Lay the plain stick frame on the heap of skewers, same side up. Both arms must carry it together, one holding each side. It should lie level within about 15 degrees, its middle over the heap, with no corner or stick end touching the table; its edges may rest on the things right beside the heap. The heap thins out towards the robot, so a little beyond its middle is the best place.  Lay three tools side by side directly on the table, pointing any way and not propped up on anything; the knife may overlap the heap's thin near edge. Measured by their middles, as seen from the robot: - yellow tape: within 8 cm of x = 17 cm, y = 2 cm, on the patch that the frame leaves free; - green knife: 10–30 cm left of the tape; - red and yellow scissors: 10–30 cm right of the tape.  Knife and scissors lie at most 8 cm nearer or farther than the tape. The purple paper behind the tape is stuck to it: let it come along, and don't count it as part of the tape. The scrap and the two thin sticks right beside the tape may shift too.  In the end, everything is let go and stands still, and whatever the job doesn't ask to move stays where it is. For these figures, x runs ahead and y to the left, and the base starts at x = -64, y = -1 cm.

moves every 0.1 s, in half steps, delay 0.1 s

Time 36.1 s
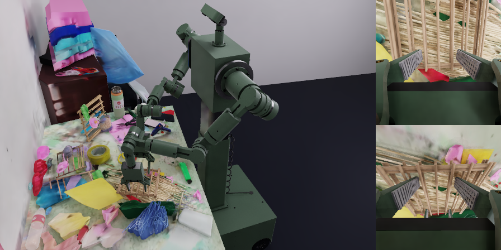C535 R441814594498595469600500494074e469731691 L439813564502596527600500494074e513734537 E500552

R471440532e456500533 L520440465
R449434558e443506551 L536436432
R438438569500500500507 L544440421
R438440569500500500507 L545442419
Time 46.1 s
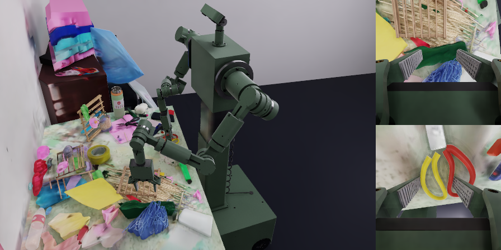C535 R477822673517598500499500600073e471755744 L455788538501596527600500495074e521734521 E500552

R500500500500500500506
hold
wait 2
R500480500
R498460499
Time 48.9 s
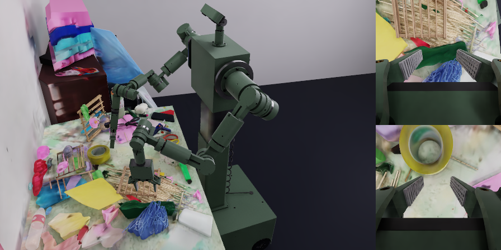C535 R389806648480598491485506599059e447732718 L455788538501596527600500495074e521734521 E500552

R403486513506492519500e491478484
R447490510505494510500e495486490
R482494502e500494496
R496498500
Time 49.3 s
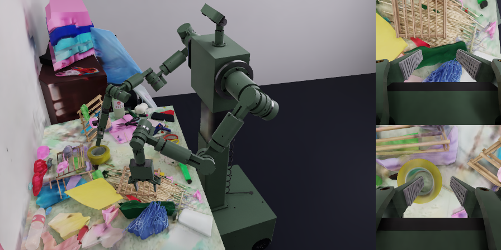C535 R371804650468595494480500598059e445727714 L455788538501596527600500495074e521734521 E500552

hold
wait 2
R498510499500498500500
R498522499500494500500
R498526499500492500500
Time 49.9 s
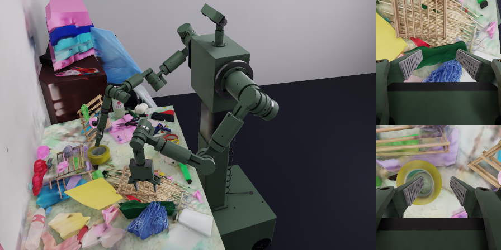C535 R370805649468594493478500598059e445727714 L455788538501596527600500495074e521734521 E500552

R498528499500494500500
R499528502
R502526501
R502526501
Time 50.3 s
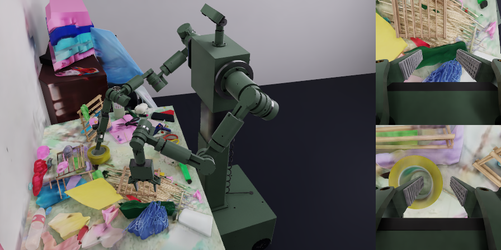C535 R370811649468594492475500597059e446728714 L455788538501596527600500495074e521734521 E500552

R500526500
R500524500
R502520501
R502518501
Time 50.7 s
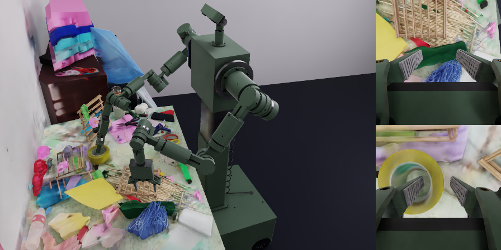C535 R370816649468594492475500597059e448729712 L455788538501596527600500495074e521734521 E500552

R500516500
R500510500
R502508501
R502504501500500500460
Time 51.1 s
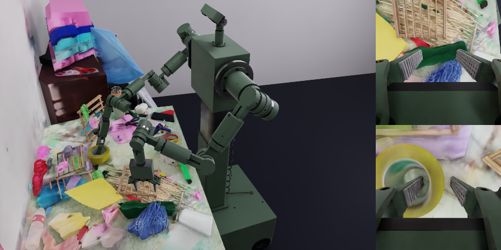C535 R370819649468594492475500597059e448729712 L455788538501596527600500495074e521734521 E500552

R500502500500500500460
R500500500500500500460
R500500500500500500470
R500500500500500500470
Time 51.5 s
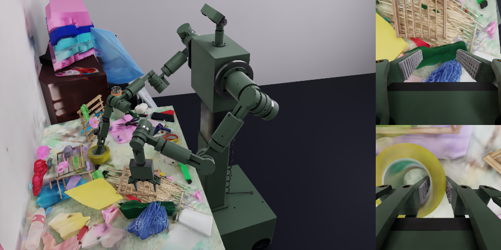C535 R370820649468594492475500597031e449730712 L455788538501596527600500495074e521734521 E500552

R500500500500500500470
R510498502
R522498504
R526500505
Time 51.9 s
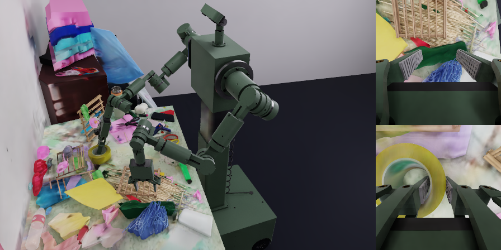C535 R372819650468594492475500597031e449731713 L455788538501596527600500495074e521734521 E500552

R526500505
R524500505e515522512
R524500505e515522510
R525500503
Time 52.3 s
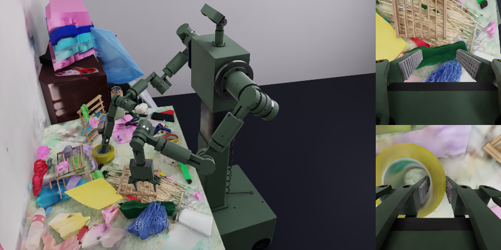C535 R377819651468594492475499597031e451736717 L455788538501596527600500495074e521734521 E500552

R524498505
R524498505
R524500505
R514480503
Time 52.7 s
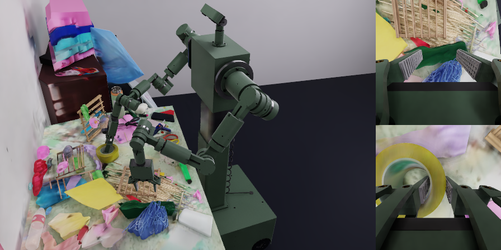C535 R382819652468594492475500597031e453739720 L455788538501596527600500495074e521734521 E500552

R502462501
R499456497
R501456498
R507456498498498499490
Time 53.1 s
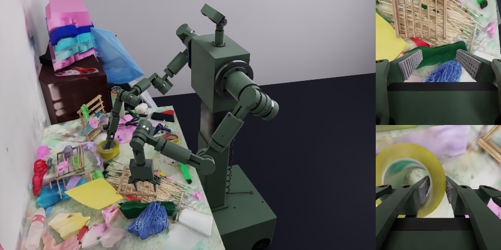C535 R384812652468595492475499597031e452739722 L455788538501596527600500495074e521734521 E500552

R515454499498496499490
R539450498500488500490
R561450497500480500490
R537472497500486500490
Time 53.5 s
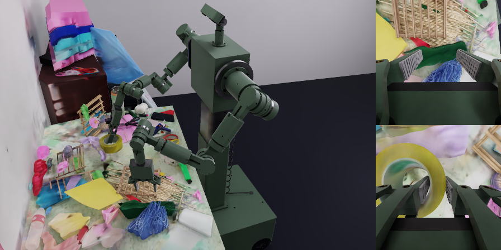C535 R390801652469595490468500595031e451739724 L455788538501596527600500495074e521734521 E500552

R507494498
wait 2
B496500500
B491500500
B486500500
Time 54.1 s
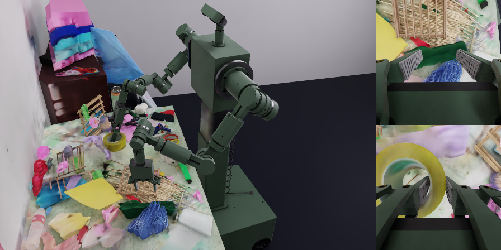C535 R393799652470595489464500593031e452740725 L455788538501596527600500495074e522734521 E500552

B483500500
B481500501
B481500500
B481500500
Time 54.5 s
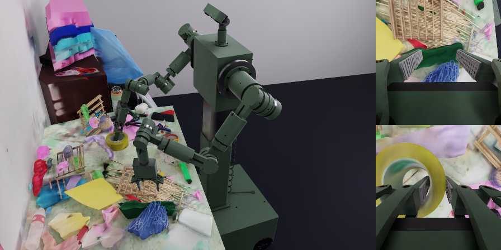C535 R397799653470595489464500593031e456740726 L458788539501596527600500495074e525734522 E500552

B481500500
B481500500
B481501500
B481501500
